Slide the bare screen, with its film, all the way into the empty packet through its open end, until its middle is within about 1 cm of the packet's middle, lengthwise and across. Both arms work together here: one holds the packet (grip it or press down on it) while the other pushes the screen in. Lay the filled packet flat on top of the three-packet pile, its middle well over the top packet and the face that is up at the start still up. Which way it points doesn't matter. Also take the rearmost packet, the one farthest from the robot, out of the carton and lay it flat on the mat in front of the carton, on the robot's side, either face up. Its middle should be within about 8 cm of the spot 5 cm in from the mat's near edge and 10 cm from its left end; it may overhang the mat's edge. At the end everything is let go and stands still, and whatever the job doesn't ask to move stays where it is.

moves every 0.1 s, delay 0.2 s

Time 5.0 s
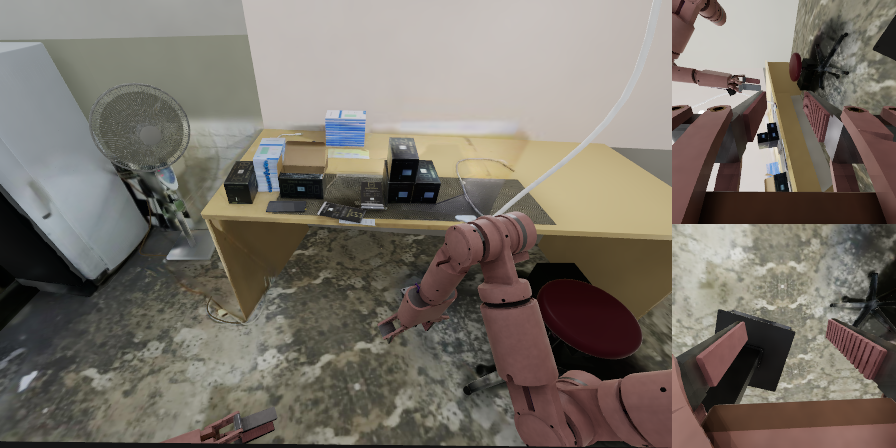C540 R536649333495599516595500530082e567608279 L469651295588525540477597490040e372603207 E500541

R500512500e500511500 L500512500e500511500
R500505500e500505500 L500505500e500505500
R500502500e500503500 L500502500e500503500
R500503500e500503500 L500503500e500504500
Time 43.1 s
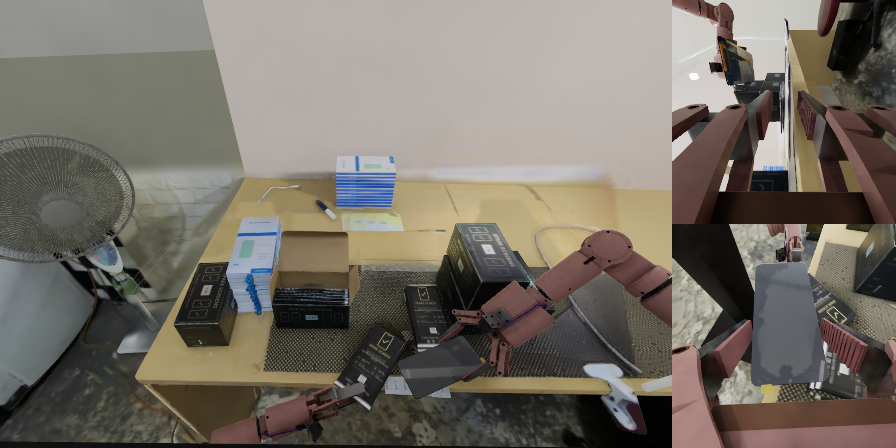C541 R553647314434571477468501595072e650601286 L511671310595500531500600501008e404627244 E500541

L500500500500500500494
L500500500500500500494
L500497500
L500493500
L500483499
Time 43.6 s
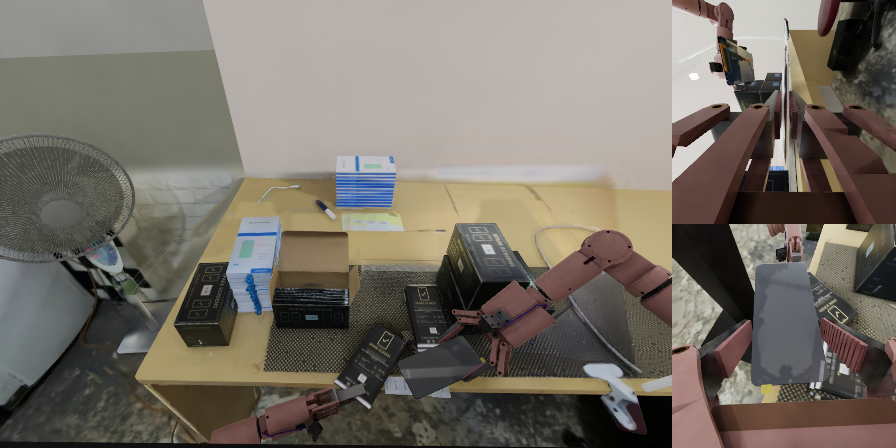C541 R553647314434571477468501595072e650601286 L511670310595499532500600501007e404627242 E500541

L499475499
L495474494500503500494
L491474491500506500494
L483480485501511500494e458503510
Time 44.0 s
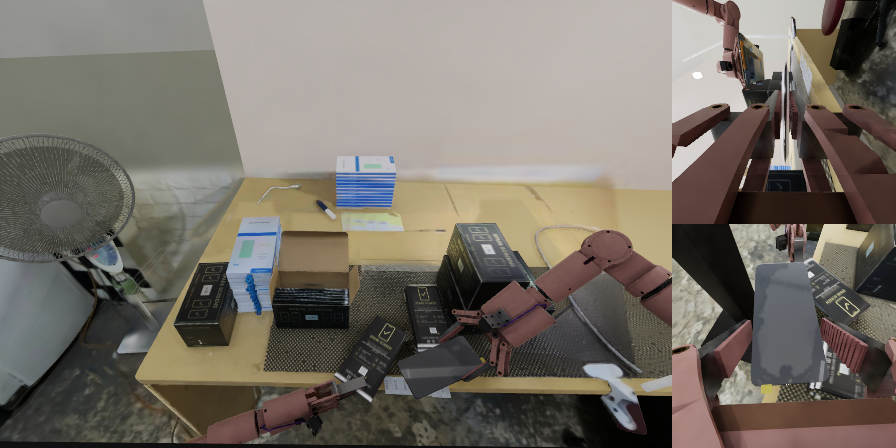C541 R553647314434571477468501595072e650601286 L510660309595499530501600500007e398627240 E500541

L476484479501515500494
R499501500 L471490475500517501494
R498501499 L469493476500518501494
R493501497 L470493476501519501494
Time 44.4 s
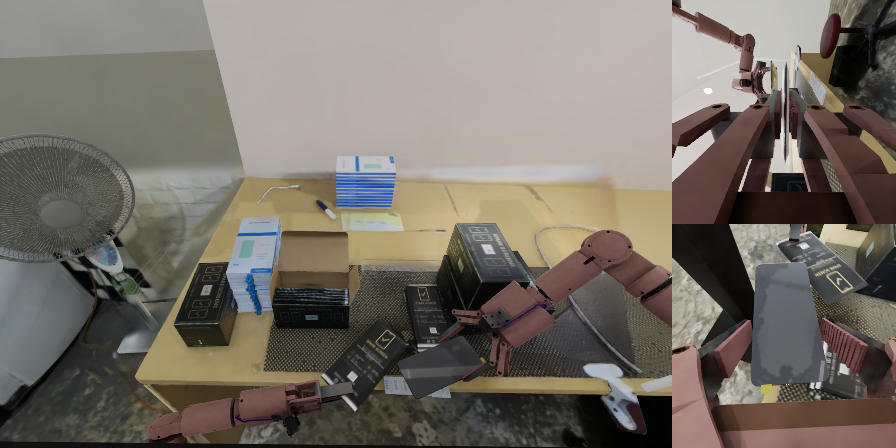C541 R553647314434571477468501595072e649601286 L501652301599499510501600500007e382627246 E500541

R488502496 L469493476501519501494
R485502494 L472494479501516500494
R483502494 L475495482501514500494
R488502496 L484497488500510501494
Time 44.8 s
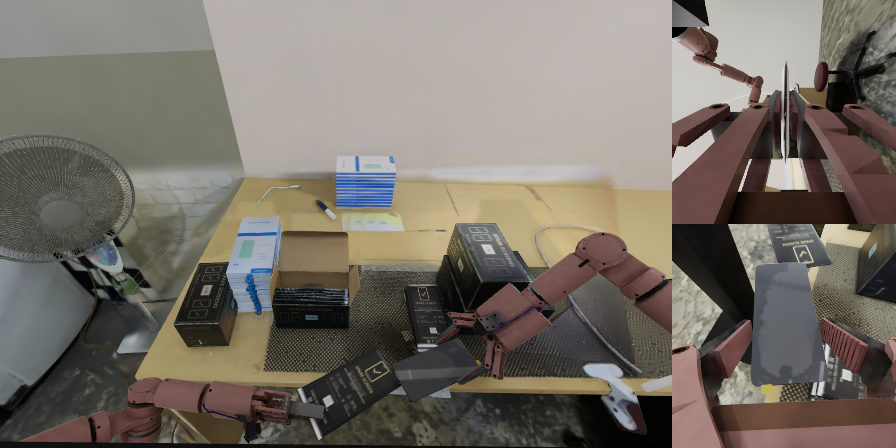C541 R548648312434571477468501595072e647602286 L487649289598499480501600501007e369624259 E500541

R493501497 L491499494500506501494
R496501499 L496499497
hold
hold
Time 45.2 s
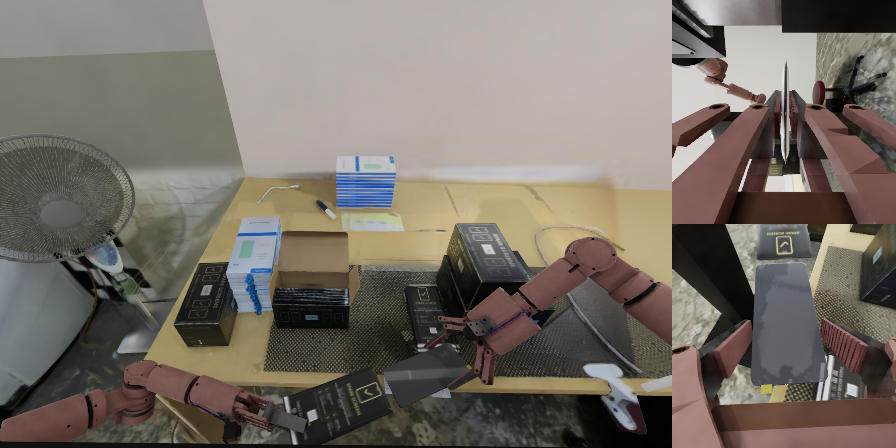C541 R545649311434571477467501595072e645604287 L483648287596500472500600501007e365623263 E500541

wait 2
R497501500501501500490
R495501500501502501490
R495501500
R495502500500502501490
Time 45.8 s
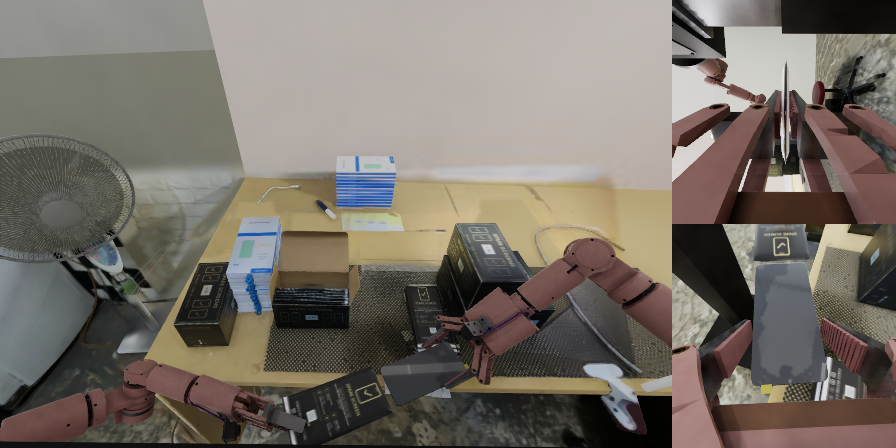C541 R544649311433571478469500595072e645604286 L483648287596500472500600501007e365622264 E500541

R497501500
hold
hold
hold
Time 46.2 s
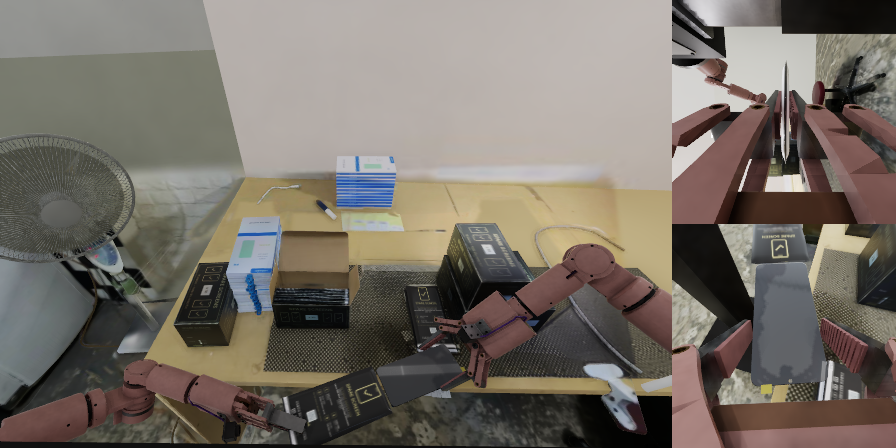C541 R543649311432571479470499596072e644605285 L483648287596500472500600501007e365622264 E500541

R499499501
R499499501499499500490
hold
hold
hold
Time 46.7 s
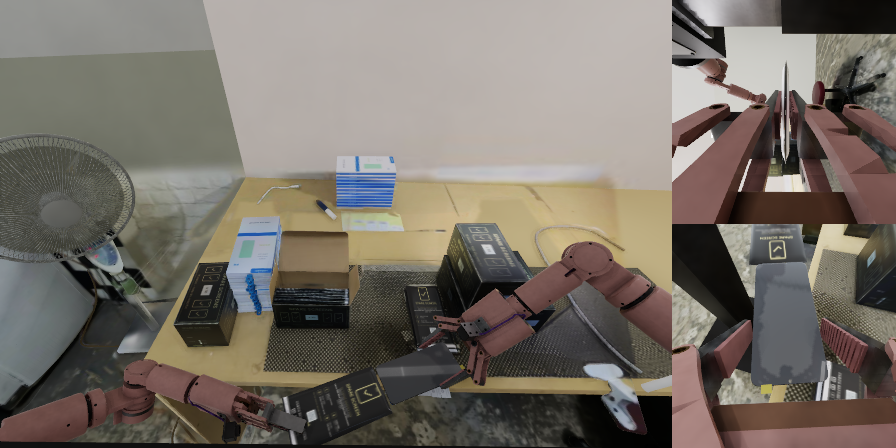C541 R542649312432570479470500596072e644605286 L483648287596500472500600501007e365622264 E500541

hold
R500500499
R501500498
hold
R500500498
hold
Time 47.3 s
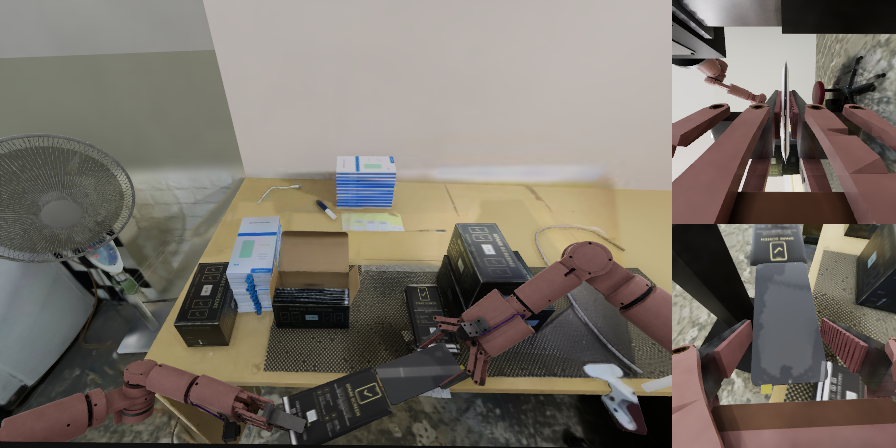C541 R542649311432570479470500595072e644605286 L483648287596500472500600501008e365622264 E500541

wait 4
R499501501
R498501501
R498501500
R498500499
R498500499
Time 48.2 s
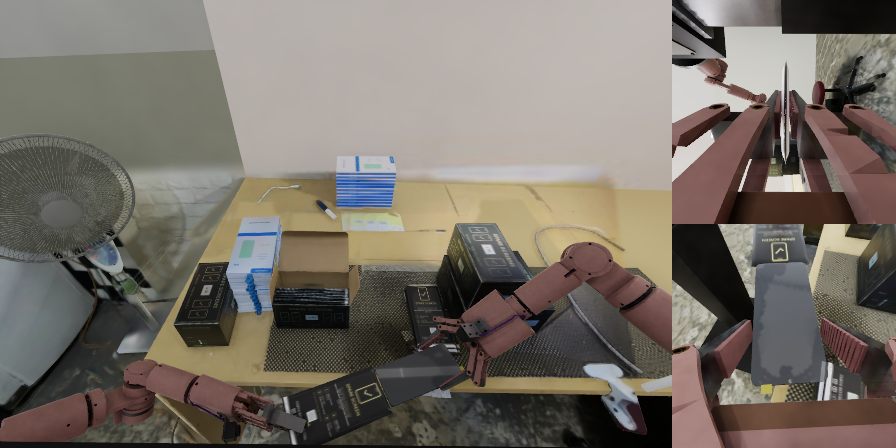C541 R542649311432570479470500595072e644606286 L483648287596500472500600501008e365622264 E500541

R498500499
R498500499
R498500499
R498500499
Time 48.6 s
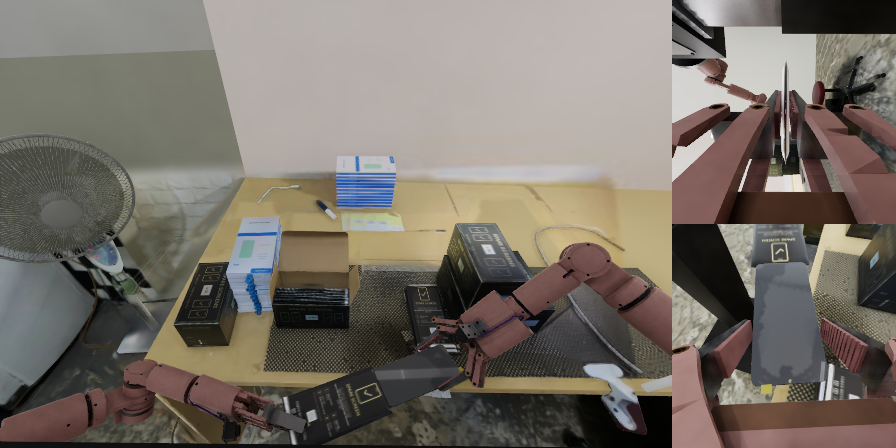C541 R541649311432570479470500595072e643606286 L483648287596500472500600501008e365622264 E500541

R498500500
R498500499
R498501499
hold
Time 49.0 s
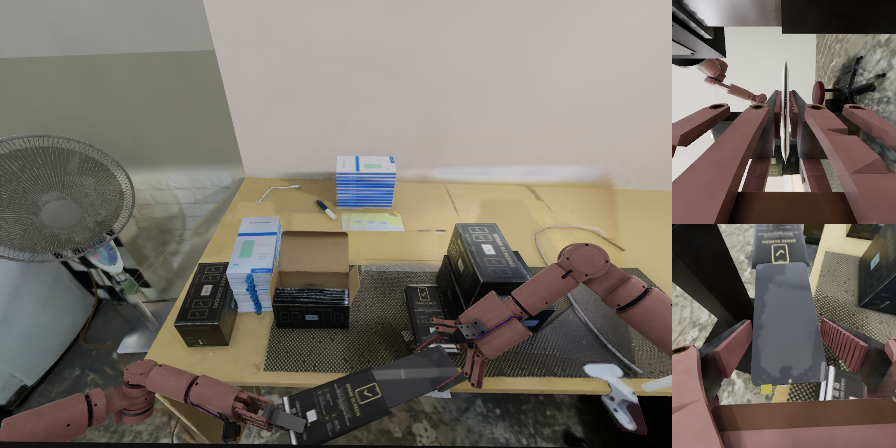C541 R540649310432570479470500595072e643606286 L483648287596500472500600501008e365622264 E500541

hold
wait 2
R498500499
R496500499
R492500498
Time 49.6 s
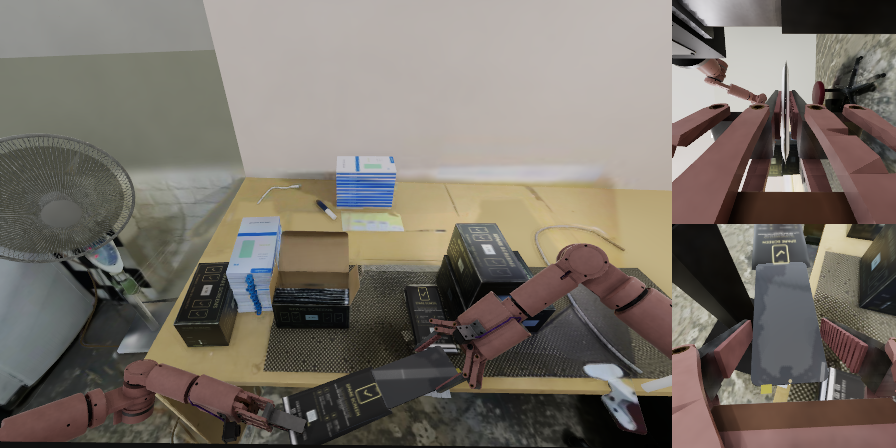C541 R540649310432570478470500595072e642607286 L483648287596500472500600501008e365622264 E500541

R488500496
R485500494
R483500494
R483499494
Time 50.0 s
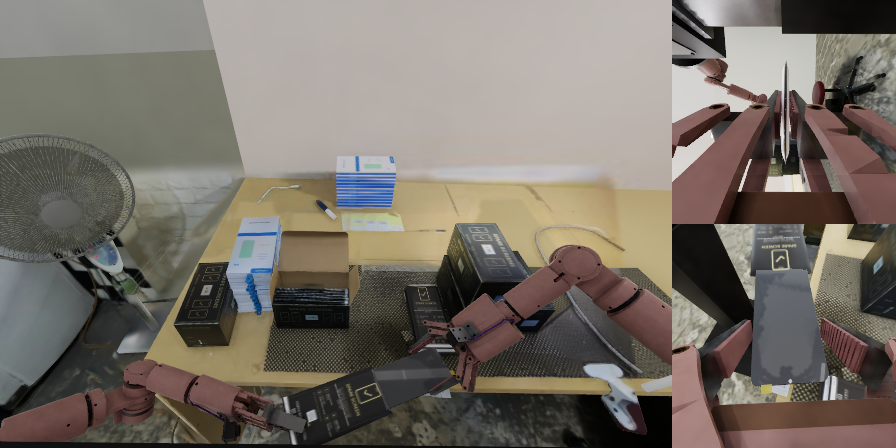C541 R535649308432570479470500595072e639608287 L483648287596500472500600500008e365622264 E500541

R483499494
R483500494
R484500494
R484499494
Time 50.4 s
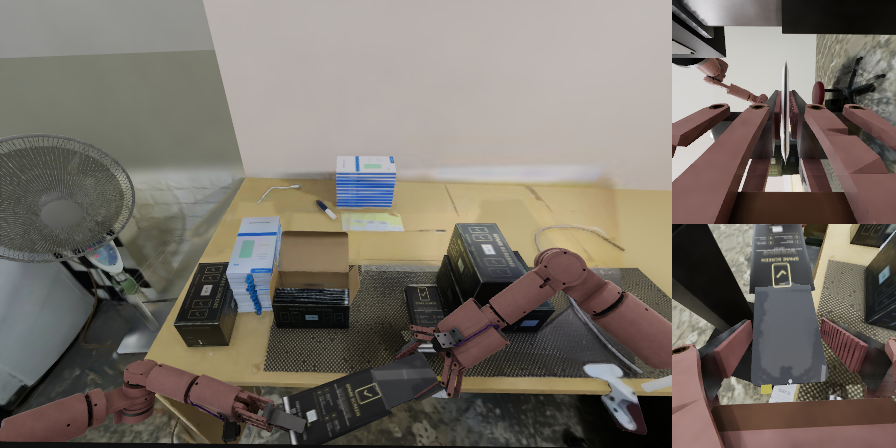C541 R528649306432570479470500595072e633610288 L483648287596500472500600500008e365622264 E500541

R483499494
R485500495
R487500495
R491500496
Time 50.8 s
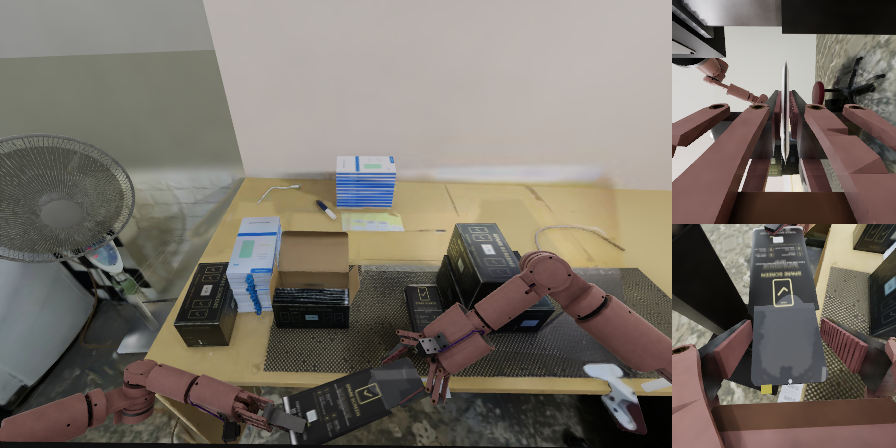C541 R520649303432570479470500595072e628612288 L483648287596500472500600500008e365622264 E500541

R494500498
R497500499
hold
hold
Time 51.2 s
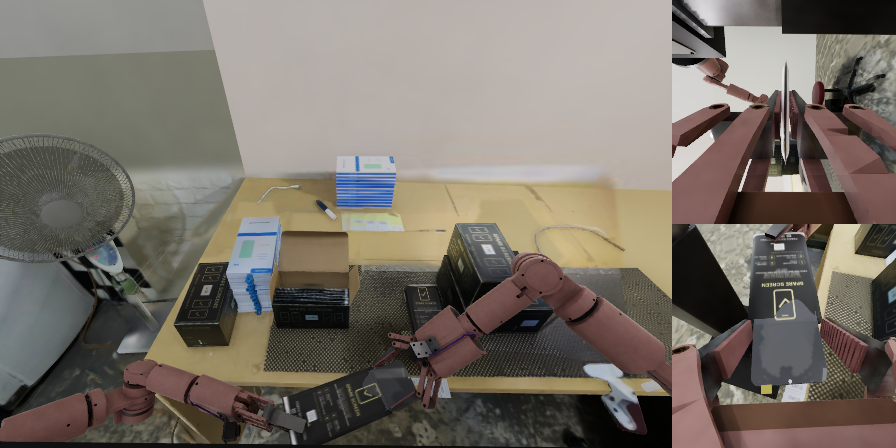C541 R518649302432570478470500595072e626613289 L483648287596500472500600500008e365622264 E500541

hold
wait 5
R500500500500500500514
R500500500500500500510
R501496500500500499508
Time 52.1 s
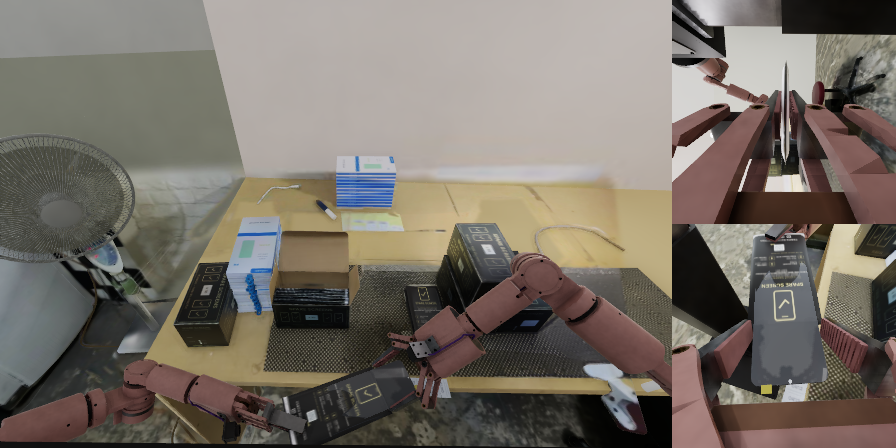C541 R518649303432570479470500595072e626613289 L483648287596500472500600500007e365622264 E500541

R502492501
R510490504503500491460
R518490506506499483460
R523492510509498479464
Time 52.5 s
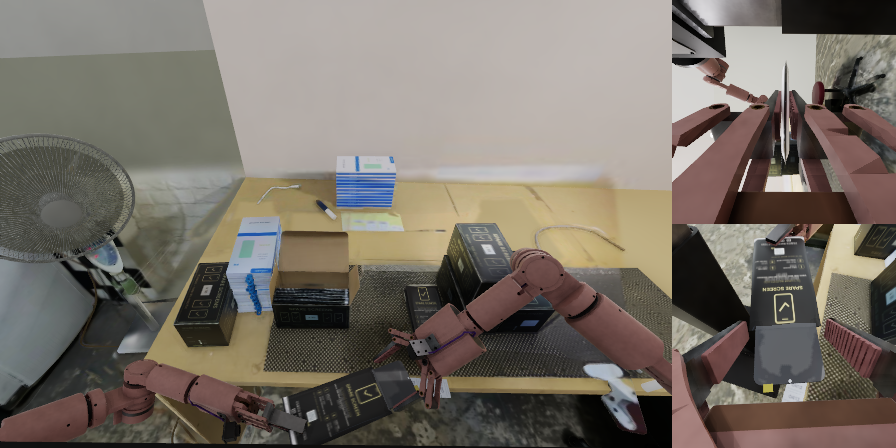C541 R520646303437575479470502596070e623609294 L483648287596500472500600500007e365622264 E500541

R526495512509499475483
R526495513509498474500
R526495512510498475500
R519500509508499481500
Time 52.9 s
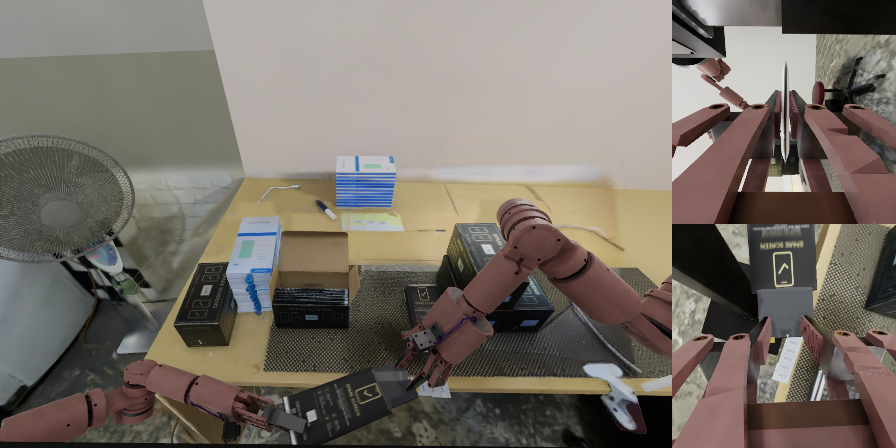C541 R533644307470595489469502595034e612599308 L483648287596500472500600500008e365622264 E500541

R512505506505499486500
R506510502503499492500
R499514500
R497510498
